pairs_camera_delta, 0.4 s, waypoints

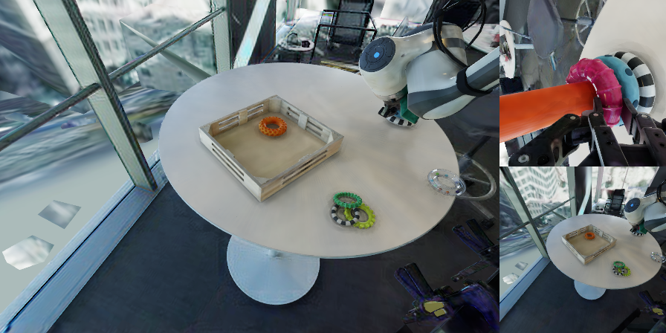R 475 -196 749, 64 9 76, -50 80 33, 26. Camera 479, 1 -69 -73

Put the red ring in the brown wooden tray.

position x=+5 y=-12 z=-29 rotation rx=-0.5 ry=-0.4 rz=+0.4 grip=-18
